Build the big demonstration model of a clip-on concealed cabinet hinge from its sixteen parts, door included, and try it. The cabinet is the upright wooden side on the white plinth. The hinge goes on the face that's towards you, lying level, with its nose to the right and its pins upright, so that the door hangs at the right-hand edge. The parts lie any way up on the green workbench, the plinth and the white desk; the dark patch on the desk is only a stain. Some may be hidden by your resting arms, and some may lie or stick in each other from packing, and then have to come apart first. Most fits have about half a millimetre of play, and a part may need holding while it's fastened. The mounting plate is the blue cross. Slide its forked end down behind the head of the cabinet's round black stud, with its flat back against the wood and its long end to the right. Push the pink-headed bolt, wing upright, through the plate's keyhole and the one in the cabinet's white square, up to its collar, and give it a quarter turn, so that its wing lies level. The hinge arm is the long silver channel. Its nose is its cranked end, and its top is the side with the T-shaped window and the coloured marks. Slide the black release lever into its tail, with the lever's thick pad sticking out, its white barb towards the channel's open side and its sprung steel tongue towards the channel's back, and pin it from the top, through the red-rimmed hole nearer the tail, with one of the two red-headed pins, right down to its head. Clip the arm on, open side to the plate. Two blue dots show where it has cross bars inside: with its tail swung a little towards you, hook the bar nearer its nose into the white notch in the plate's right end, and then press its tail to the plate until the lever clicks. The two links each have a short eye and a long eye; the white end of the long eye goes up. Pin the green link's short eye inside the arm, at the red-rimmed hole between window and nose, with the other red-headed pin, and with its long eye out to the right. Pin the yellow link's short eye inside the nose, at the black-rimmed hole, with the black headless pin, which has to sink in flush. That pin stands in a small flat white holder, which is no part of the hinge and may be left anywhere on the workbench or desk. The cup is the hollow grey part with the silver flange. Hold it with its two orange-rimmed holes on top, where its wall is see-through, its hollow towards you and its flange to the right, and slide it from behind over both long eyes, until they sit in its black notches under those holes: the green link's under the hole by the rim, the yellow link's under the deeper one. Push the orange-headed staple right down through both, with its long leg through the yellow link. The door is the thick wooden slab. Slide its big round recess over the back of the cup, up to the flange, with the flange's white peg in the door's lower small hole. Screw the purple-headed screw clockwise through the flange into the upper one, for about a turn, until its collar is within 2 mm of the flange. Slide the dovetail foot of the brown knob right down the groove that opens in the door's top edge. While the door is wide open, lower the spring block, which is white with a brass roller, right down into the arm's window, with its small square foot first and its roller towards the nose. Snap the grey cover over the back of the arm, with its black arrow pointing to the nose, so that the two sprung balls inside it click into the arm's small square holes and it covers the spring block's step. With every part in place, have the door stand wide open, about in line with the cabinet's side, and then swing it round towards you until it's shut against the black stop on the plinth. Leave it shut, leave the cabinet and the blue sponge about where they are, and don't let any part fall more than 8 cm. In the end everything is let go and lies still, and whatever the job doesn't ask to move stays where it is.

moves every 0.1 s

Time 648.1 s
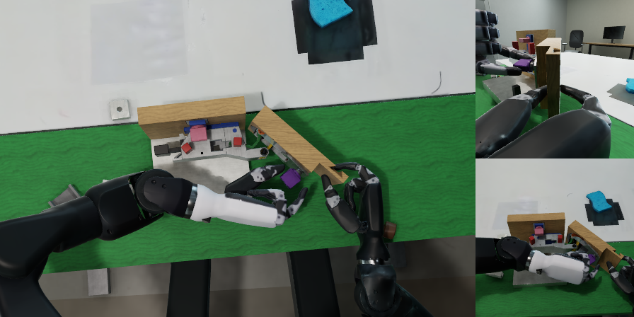C583 R540780280421496561561499579014e599786187 L522775276564529571572510431042e424733247

L502502498500500500488
L502502498500500500491e495517493
L502501498500500500493e495517493
hold
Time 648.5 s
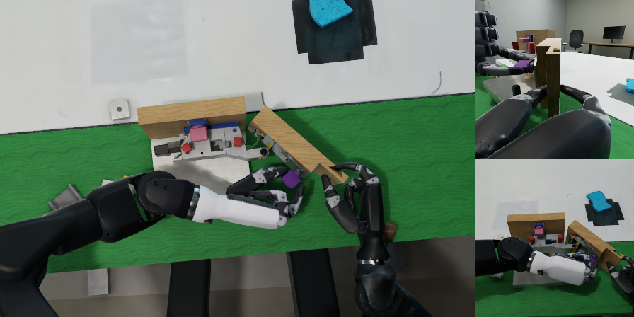C583 R540780280421496561561499579014e599786187 L523775276564529571572511431030e424737245

hold
hold
hold
hold
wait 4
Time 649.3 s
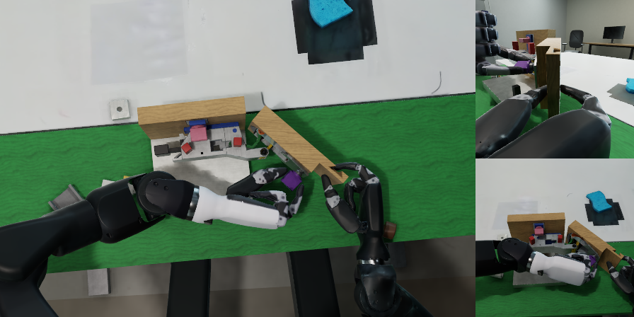C583 R540780280421496561561499579014e599786187 L523775276564529571572510431029e423737245

L500500500500500500474
L500500500500500500474
L500500500500500500480
L500500500500500500480
L500500500500500500480
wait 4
L501500501
L502500502
L503500503
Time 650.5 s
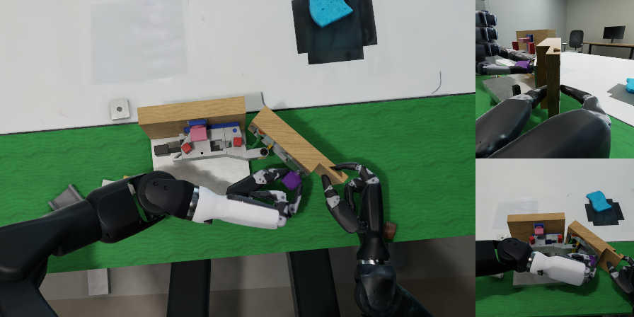C583 R540780280421496561561499579014e599786187 L523775276564529571572510431025e423738245

L503500503e500516495
L504500504e500520493
L504499504
L503500503504499504490
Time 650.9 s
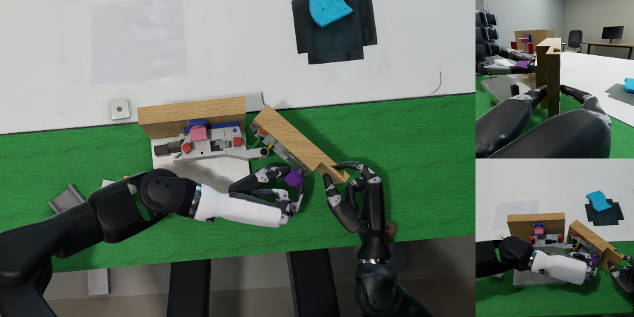C583 R540780281421496561561499579014e599786187 L524775277564529571571512431025e423741244

L502500503509500510490
R498500499 L502499502512500514490e502484506
R498500499 L502499502513500515490e503482507
R498500499 L501498502513499514490
